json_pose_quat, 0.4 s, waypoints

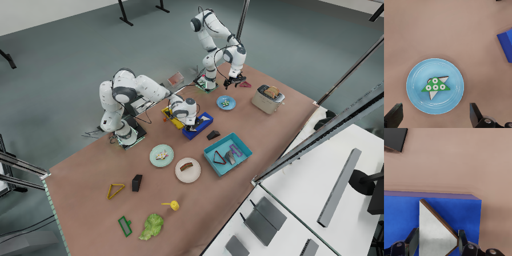R 330 -77 81, 0 0 -100, 2 -100 0, 52. L 343 398 271, 0 0 -100, -42 -91 0, 84. Camera 871 -572 1204, -40 38 -83, 68 73 0
{"right": {"position": [0.330, -0.077, 0.081], "rotation": [0.000, -1.000, -0.010, -0.002], "gripper": 0.052}, "left": {"position": [0.343, 0.398, 0.271], "rotation": [0.002, -0.976, 0.216, 0.002], "gripper": 0.084}}

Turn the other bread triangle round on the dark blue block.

{"right": {"position": [0.330, -0.079, 0.097], "rotation": [0.000, -1.000, -0.011, -0.002], "gripper": 0.065}, "left": {"position": [0.342, 0.323, 0.238], "rotation": [0.000, -0.904, 0.428, -0.001], "gripper": 0.065}}
